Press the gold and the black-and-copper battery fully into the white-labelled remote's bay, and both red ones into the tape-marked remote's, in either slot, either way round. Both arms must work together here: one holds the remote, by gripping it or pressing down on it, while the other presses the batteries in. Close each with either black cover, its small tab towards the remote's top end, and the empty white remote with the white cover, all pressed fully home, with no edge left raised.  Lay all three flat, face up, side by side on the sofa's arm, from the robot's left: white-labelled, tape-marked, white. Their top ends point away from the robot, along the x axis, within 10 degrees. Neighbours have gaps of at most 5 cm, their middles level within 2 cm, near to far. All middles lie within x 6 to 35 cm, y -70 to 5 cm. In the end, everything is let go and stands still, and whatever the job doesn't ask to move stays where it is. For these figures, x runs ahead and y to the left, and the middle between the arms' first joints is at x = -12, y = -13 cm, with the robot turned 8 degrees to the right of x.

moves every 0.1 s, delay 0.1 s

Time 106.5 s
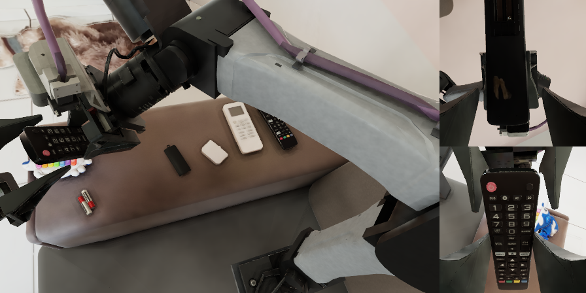C562 R463588291422546458445481581045 L460584289577520561443477579072

L507500495499502497500
L507500495500502497500
L505500495
L503498497
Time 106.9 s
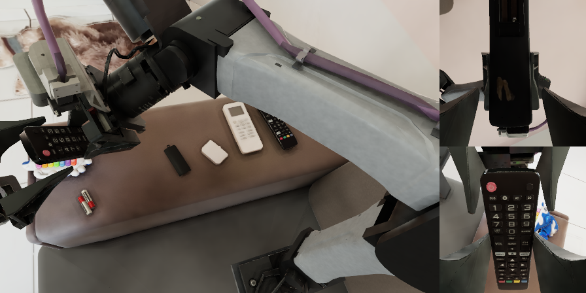C562 R463588291422546458445480581045 L461584288578519560443480580072

L502498498
L502499499
hold
hold
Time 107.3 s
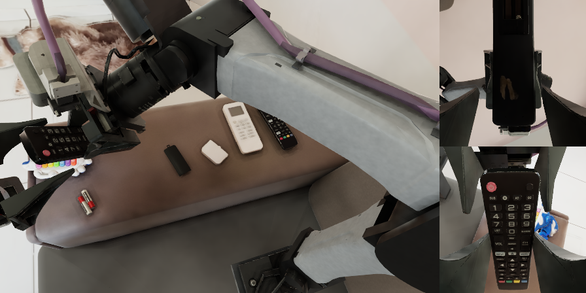C562 R463588291422546458445480581045 L462584287578518560443480580072

hold
L499501500500500501460
L499501500500500501460
L499500501501500501460
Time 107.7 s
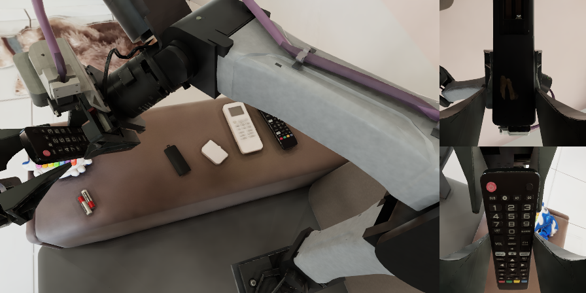C562 R464588290422546457445481581045 L462584287578518560443481580050

R498500503 L500500501502501501460
R499500503 L500500500501501501460
R499500503 L500500500501501501460
R499500503
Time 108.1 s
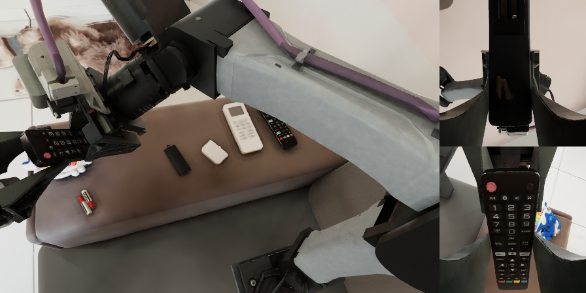C562 R464589290422546457444482581045 L461584288578518559443482580046

R499500503
R499500502
R499500502
R499500502
R499500502
R499500502501500501524
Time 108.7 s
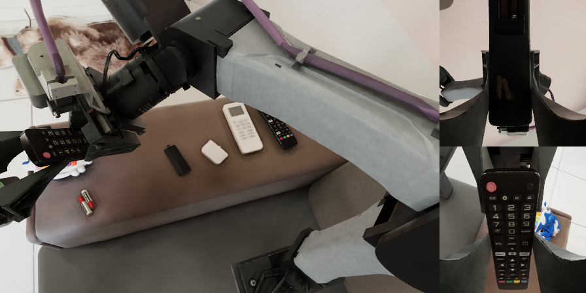C562 R464588290422546457445482581045 L461584288579518559443481580046

R499500502501500501524
R504498506501500501521
R513499507499501498500
R525490513
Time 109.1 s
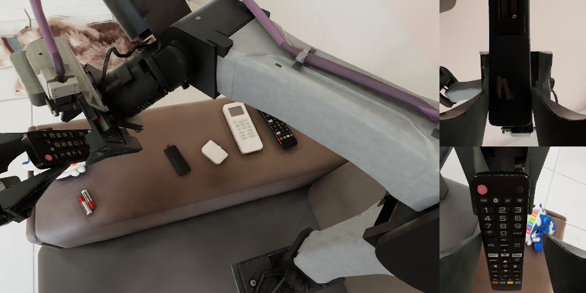C562 R463588291421546458445479581068 L462584287579518559445479580046

R536482519 L500500502
R535477519 L508508500502501509490
R529477515502496505500 L517516499505503518490
R515487507501495505500 L527531496513506534490
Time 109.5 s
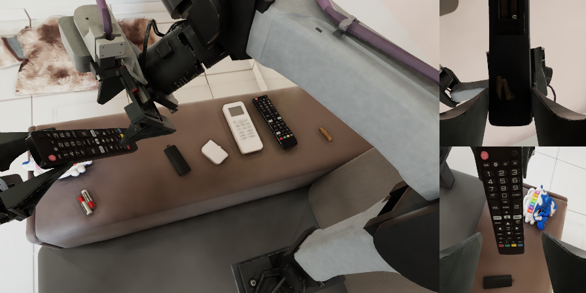C562 R475582297422549461448484584068 L464585287579520558447475581046

R505495504501496505500 L532545495519509547490
R500503499498497502500 L529557497522510555490
R500506498496498500500 L521563501525509559490
R501506497495498499500 L511565506527509561490
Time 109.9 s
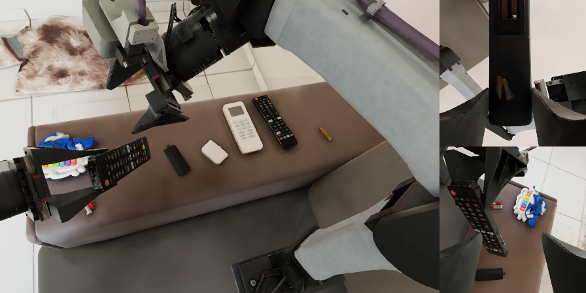C562 R478578299421547461446477581068 L477595285574541553479440577046

R501507497494498499500 L504566510528509562490
R500506498494499499500 L496564514528509564490
R499506499495499499500 L491562515527509565490
R500504499497500499500 L485559517526509566490
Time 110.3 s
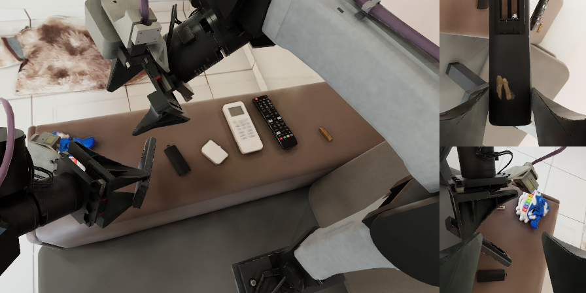C562 R478579299421546459445478581068 L485612286555561557534421551046

R500502499 L480559517524509568490
L476556513522509569490
L472551510521509570490
R500502498499500499500 L469543508518507562490
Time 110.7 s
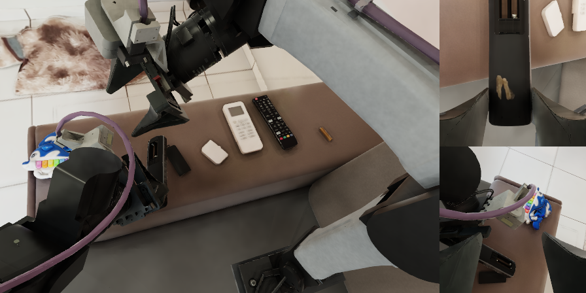C562 R478579299421546458445480581068 L489629288528570566584449518046

R498502497 L467537506516504554490
R492510496493503489500 L467530505512499538490
R486517496487506481500 L471526503508496525490
R475531493481514465500 L473518503504494515490
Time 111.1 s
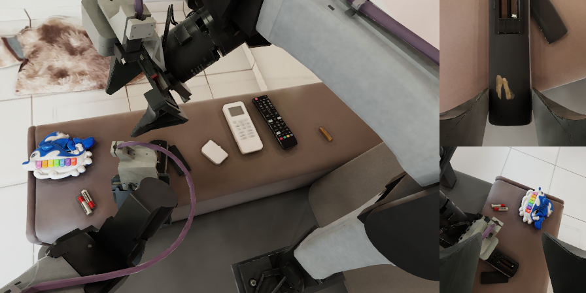C562 R477580299423547457445485582068 L486642289505567574599490502046

R469542491477521454500 L478514501500494509490
R465549486478530446500 L481511498498494507490
R465553484482537442500 L483510497496495505490
R469558480488545441500 L484509497496495505490
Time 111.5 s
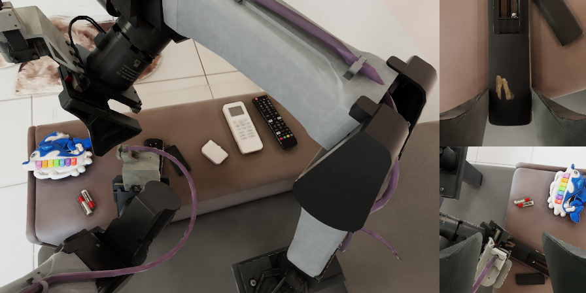C562 R464592294441566453460526588068 L484644290501565576600496502046

R472562478495549442500 L485507498497495504490
R483570479503555445500 L486507498498495503490
R490576482510557448500 L486507498498495503490
R497576486518558455500 L486507498498495503490
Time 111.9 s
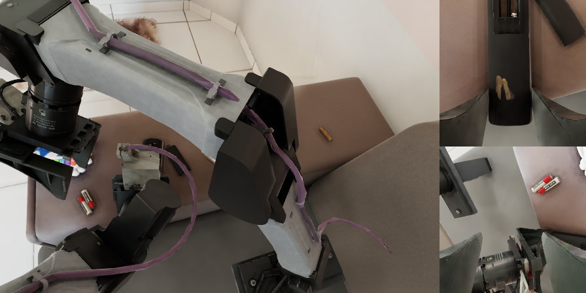C562 R455612283470588464519542589068 L484644290500566575600497502046

R501576490523556460500 L488507498498496503490
R505559496522545470500 L488507498498496503490
R505544502520534480500 L488507497498496503490
R503525507516521489500 L490507497498497503490
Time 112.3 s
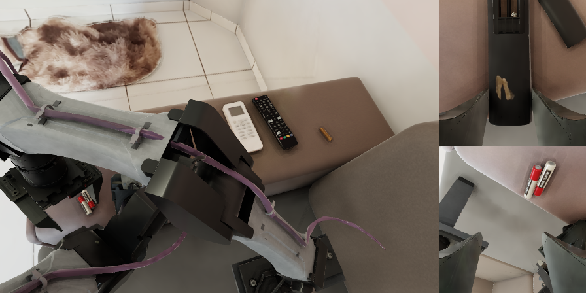C562 R454632276496599485569514571068 L483644290499566575600497503046

R502514508512512494500 L490507497498497503490
R502510507508506496500 L490507497498497503490
R502510505507503497500 L490507497498497503490
R502510504506501497500 L491507497499497503490
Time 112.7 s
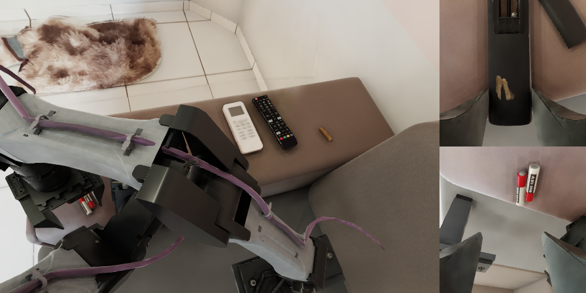C562 R454635277499600492578505562068 L483644290499566575600497504046

R503510504506501497500 L491507497499497503490
R503508502504500497500 L490507496498497503490
R502506502503500498500 L490508495498497503490
R501503501 L491507497498497503490
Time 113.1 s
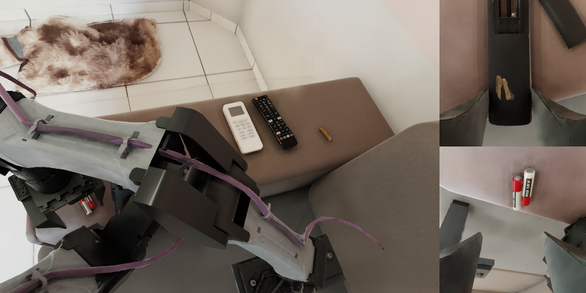C562 R455636278501600496579501561068 L483644290499566575600497504046

L490507496498497503490
L490507497499497503490
L491507497499497503490
L490507496498497503490
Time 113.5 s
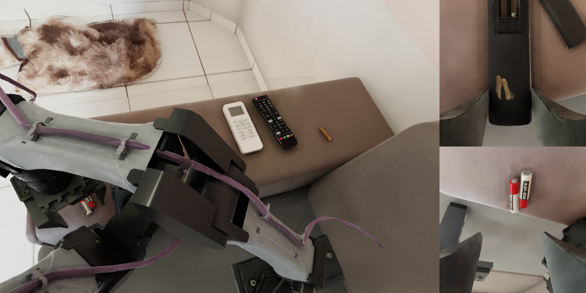C562 R455637278502600498579500561068 L483644290499566575600497504046

R500500501499500500460 L490507495498497503490
R501501503498501499460 L491505496498497503490
R503503502497501498466 L491504496498497503490
R503505502496502498487 L491502497498497502490
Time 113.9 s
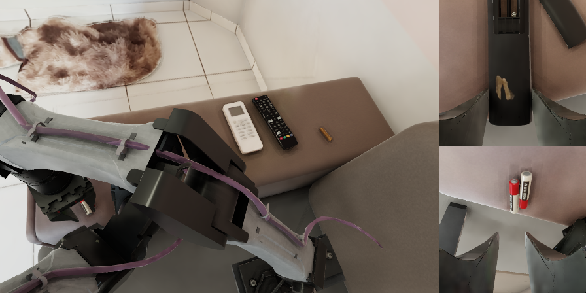C562 R455638278503600498579499561026 L483644290499567575600498504046

R502505501495502498493 L492502497498497502490
R502506500494502498500 L492502497499497501490
R502507500495502499500 L493501498
R500506501496502500500 L493501498
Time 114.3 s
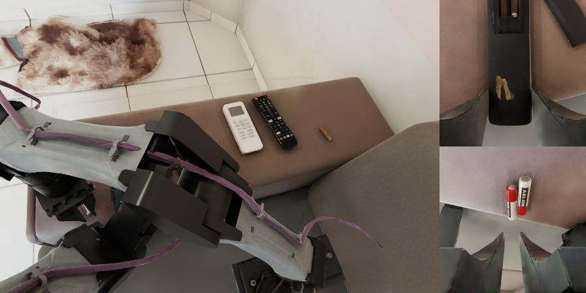C562 R456641277507600496579497561017 L482644290498568574600499504046

R500503501496502501500 L493501498
R501505501497502500500 L494501498
R501508501497502500500 L495501498
R501511502497501500500 L496501498
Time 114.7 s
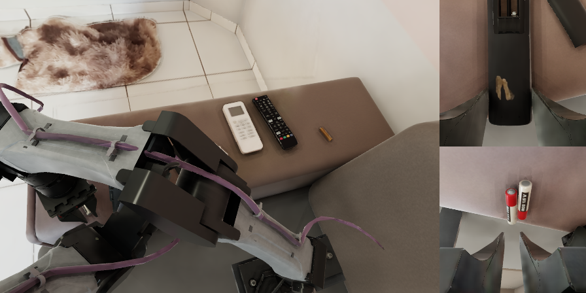C562 R456643277507600495579498561017 L482644290497568573600499505046

R501510502497501500500 L496501498
R501508502497501500500 L497501498
R498504505497501500500 L498502498
R495502509497501500500 L498502499
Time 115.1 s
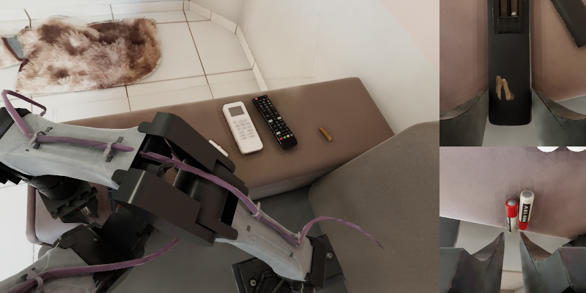C562 R456646277507600495579498561017 L481644290496568573600499506046

R491500514497501501500 L498502498
R491498512498501502500 L499502498
R493498510498501503500 L499502498
R496498508 L499502499
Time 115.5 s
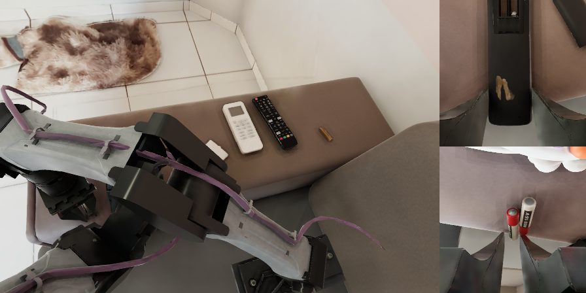C562 R455647279508599493580498560017 L481644290496568573600499507046

R496499508 L499502499
R497499508 L499502499
R497499507 L499502499
R497499506 L499502499
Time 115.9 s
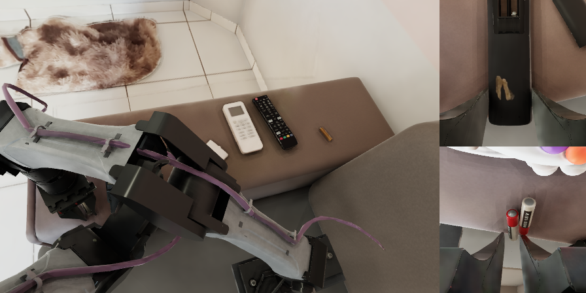C562 R455646279507599492580499559017 L481644290496568573600499507046

R498499504 L499502499
R499500502 L499502499
L499502499
L499502499
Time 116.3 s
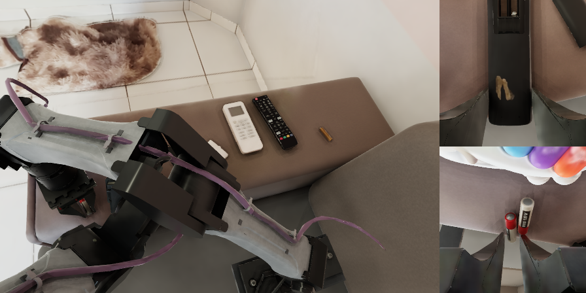C562 R454646280506599491580501559017 L481644290496568573600499507046

R499500501501500500500 L499502499
R499500502 L499502499
R497500505503500501500 L499502499
R495500508505499502500 L499502499
R494500510507499503500 L499502499
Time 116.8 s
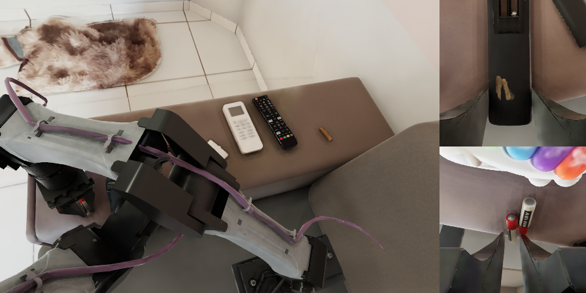C562 R453646281505599491580501560017 L481644290496568573600499507046

R492500513508499504500 L499502499
R494500512508500504500 L499502499
R494499513508500504500 L499502499
R497499511507500502500 L499502499
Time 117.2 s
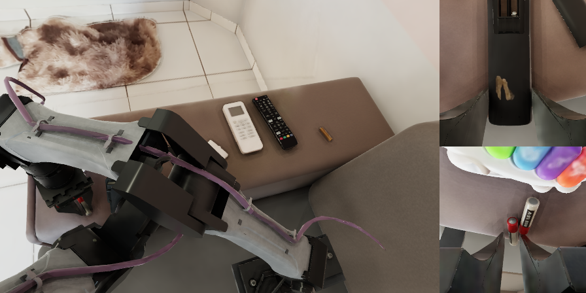C562 R452646282502600493580502560017 L481644290496568573600499507046

R501499509506500500500 L499502499
R500499509506500500500 L499502498
R500499508506500500500 L499502499
R500499509506500500500 L499502499
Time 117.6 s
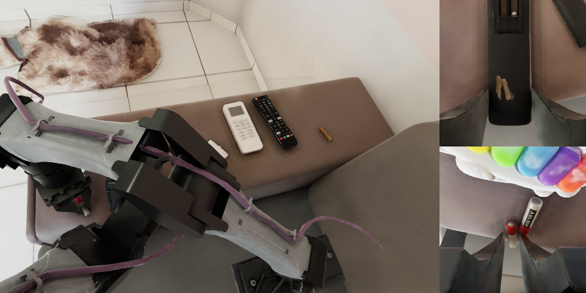C562 R451646282501600494580502560017 L481644290496568573600499507046

R500499509506500500500 L500502499
R500499508506500500500 L499502499
R500499509506500500500 L500502499
R500499509506500500500 L500502499
R500498509506500500500 L500502499
R500498508506500500500 L500502499
R500497508506500500500 L500502499
R500497508506500500500 L500502499
R500497508506500501500 L500502499
R500497508506500501500 L500502499
R501498507505500500500 L500502499
R501498507505500500500 L500502499
R500497507505500500500 L500502499
R501497507505500500500 L500502499
R501497507505500500500 L500502499
R500497507505500500500 L500502499
R500496507505500500500 L500502499
R500495506504500500500 L500502499
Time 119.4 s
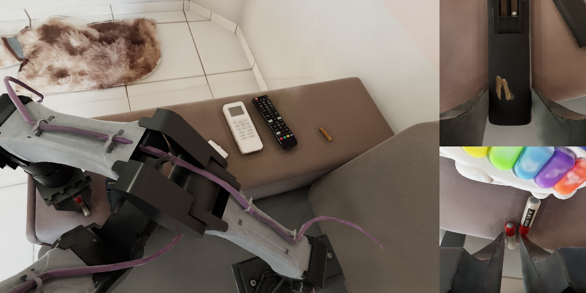C562 R451646283501600496580502560017 L481644290495568573600499507046

R500494506504500500500 L500502499
R500495505504500501500 L500502499
R500495504 L500502499
R500495503 L500502499
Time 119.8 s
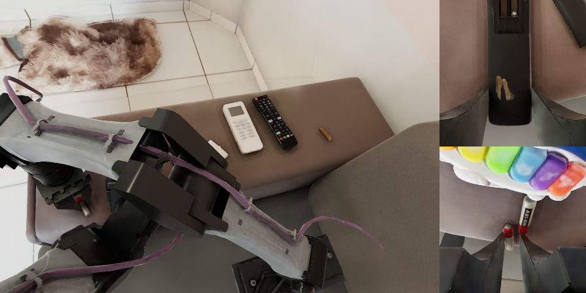C562 R451646284502600498580500560017 L481644290495568573600499507046

R500495503 L500502499
R501495502 L500502499
R501495500 L500502499
R501495499 L500502499
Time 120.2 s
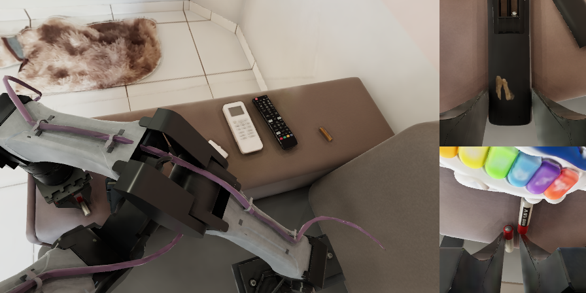C562 R451646285501600500580499560017 L481644290495568573600499507046

R500495498 L500502499
R500495498 L500502499
R500495497 L500502499
R499495497 L500502499
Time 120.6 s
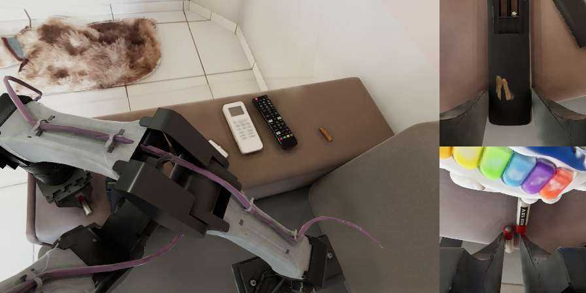C562 R451646285502600501580498560017 L481644290495568573600499507046

R498495497 L500502499
R498496497 L500502499
R498496498 L500502499
R499497497 L500502499
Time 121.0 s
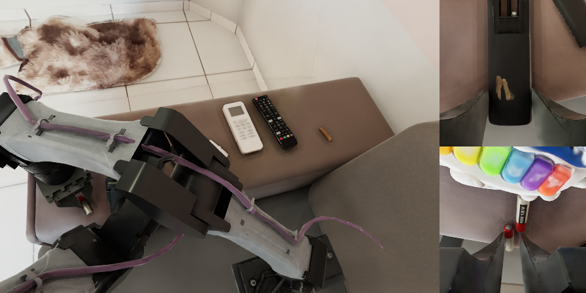C562 R451646285501600501580498560017 L481644290495568573600499507046

R499498497 L500502499
R499498498 L500502499
R499499498 L500502499
L500502499
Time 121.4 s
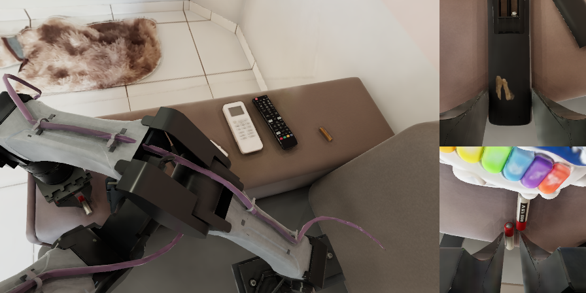C562 R451645285501600501580499560017 L481644290495568573600499507046

L500502499
R498500499 L500502499
R498501499 L500502499
R498502499 L500502499
R498503498 L500502499
R499504498 L500502499
R499504498 L500502499
R499504499 L500502499
R499504499 L500502499
R499504499 L500502499
R499504499 L500502499
R499504499 L500502499
R500504499 L500502499
R500504499 L500502499
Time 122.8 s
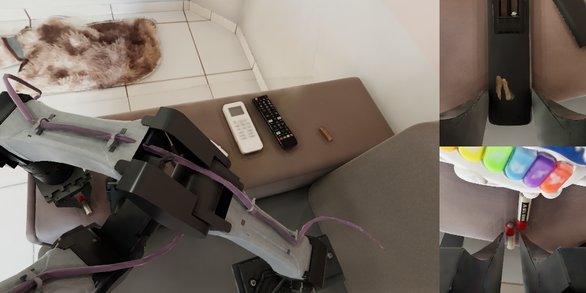C562 R451645285501600501580499560017 L481644290495568573600499507046

R501504499 L500502499
R502504498 L500502499
R502504498 L500502499
R502503498 L500502499
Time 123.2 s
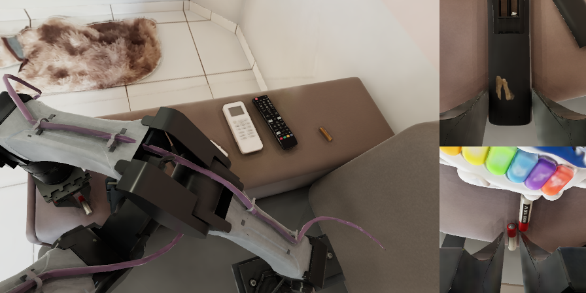C562 R450645285500600501580500560017 L481644290495568573600499507046

R502503498 L500502499
R502503498 L500502499
R502503499 L500502499
R502503499 L500502499
R502503500 L500502499
R502503500 L500502499
R502503500 L500502499
R502503500 L500502499
R501502500 L500502499
R501502500 L500502499
L500502499
L500502499
L500502499
L500502499
R501502500 L500502499
R501502500500499499500 L500502499
R500502500 L500502499
R500502500 L500502499
